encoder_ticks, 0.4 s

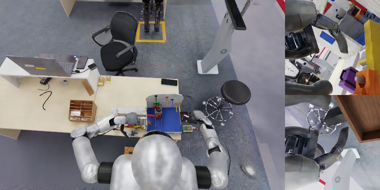R joints -31 -26 33 -44 40 4 -12, 478 -344 21, 2 19 -98, 100 4 3, 40, tips 47 119 109, 43 168 117, 15 109 55, -1 115 59, -24 114 57. L joints -55 36 -81 -89 -74 0 -24, 387 140 134, 55 -3 -83, -1 100 -5, 47, tips 44 -115 100, 45 -160 130, 17 -105 64, 1 -110 63, -23 -110 63. Camera -19 39 1316, 47 3 -88, 4 -100 -1
1695,1749,2423,1547,2502,2093,1911,40,47,119,109,43,168,117,15,109,55,-1,115,59,-24,114,57,1425,2463,1124,1036,1209,2052,1775,47,44,-115,100,45,-160,130,17,-105,64,1,-110,63,-23,-110,63

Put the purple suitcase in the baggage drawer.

1694,1747,2422,1547,2501,2093,1911,45,47,119,109,43,168,117,15,109,55,-1,115,59,-24,114,57,1429,2454,1123,1061,1210,2064,1775,49,43,-116,99,45,-159,130,17,-105,64,1,-110,63,-23,-110,63
